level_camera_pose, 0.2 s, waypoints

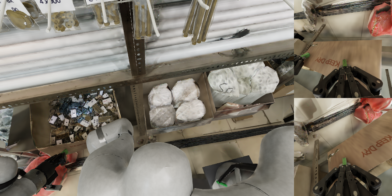R -219 886 174, -29 84 45, -95 -33 1, 0. L -441 885 111, 23 68 69, -93 35 -4, 0. Camera 1002, 0 90 44, 100 0 0
R445721294471584545405467501000 L390721278523568569407535496000

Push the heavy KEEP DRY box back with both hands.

R444721296471583547406467500000 L389721281523568570407536496000
